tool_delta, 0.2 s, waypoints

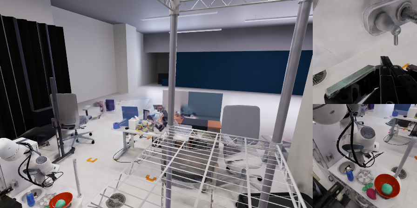R -932 1031 1268, -15 87 47, -76 -41 51, 0. Camera 1120, 0 25 97, 100 0 0

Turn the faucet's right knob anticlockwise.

R497520427500502497501
